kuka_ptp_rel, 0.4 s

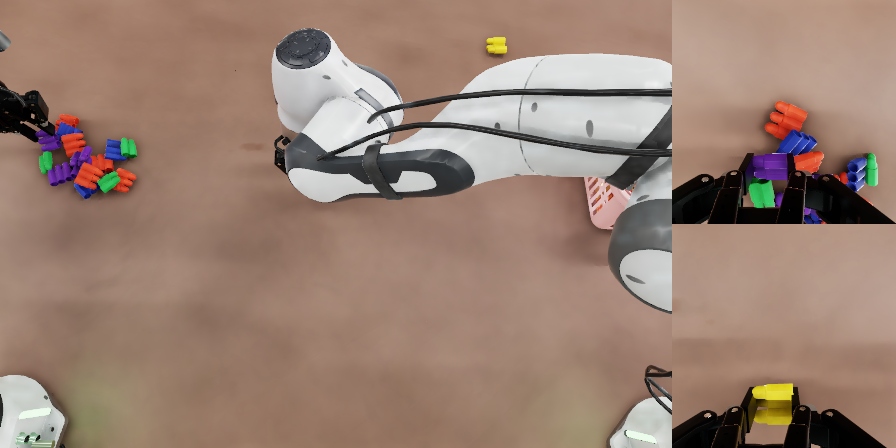R joints 44 48 10 -83 -10 129 56, 433 49 42, 0 0 -100, 4 -100 0, 36. L joints 20 20 -11 -132 -23 150 20, 518 582 45, 5 -26 -96, 17 -95 26, 36. Camera -2 0 892, 38 1 -93, 3 -100 0

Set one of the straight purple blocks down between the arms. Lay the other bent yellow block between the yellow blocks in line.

R: PTP_REL {A1 -0.55, A2 -3.60, A3 0.82, A4 0.24, A5 0.35, A6 -3.88, A7 -0.18}
R: GRIP(0.1)
L: PTP_REL {A1 0.11, A2 -4.47, A3 0.16, A4 0.09, A5 0.86, A6 -4.48, A7 -1.56}
L: GRIP(0.0)
